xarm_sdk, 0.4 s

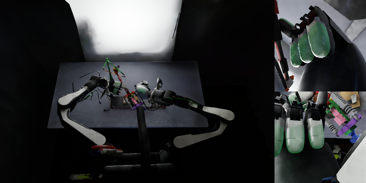R 399 -80 226, 38 -22 -90, -21 -97 15, 84, tips 25 124 70, 31 14 81, 15 70 -3, 30 67 -19, 44 66 -31. L 460 82 122, -1 -99 -13, 23 13 -96, 13, tips 8 -93 84, 7 -53 87, 16 -80 19, 36 -79 13, 54 -79 7. Camera -132 25 1203, 46 -3 -89, -1 -100 2
right.set_servo_cartesian([398.5, -80.1, 226.3, 170.3, -24.6, -8.1])
right.set_gripper_position(737)
right.move_thumb(24.7, 124.3, 70.2)
right.move_index(30.8, 14.5, 81.1)
right.move_middle(14.8, 69.7, -3.2)
right.move_ring(29.8, 66.9, -18.8)
right.move_little(43.9, 66.1, -31.5)
left.set_servo_cartesian([459.6, 81.7, 122.4, -97.8, 13.2, 177.5])
left.set_gripper_position(114)
left.move_thumb(7.8, -93.3, 84.1)
left.move_index(7.0, -53.5, 86.7)
left.move_middle(16.0, -79.5, 19.4)
left.move_ring(36.0, -78.9, 13.2)
left.move_little(54.0, -79.4, 7.2)

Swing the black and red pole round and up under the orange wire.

right.set_servo_cartesian([398.5, -79.9, 226.2, 170.3, -24.6, -8.1])
right.set_gripper_position(778)
right.move_thumb(24.7, 124.2, 70.2)
right.move_index(30.9, 14.7, 81.1)
left.set_servo_cartesian([446.5, 95.8, 119.6, -98.7, 12.9, 182.5])
left.set_gripper_position(0)
left.move_thumb(7.8, -93.5, 84.2)
left.move_ring(35.9, -78.9, 13.2)
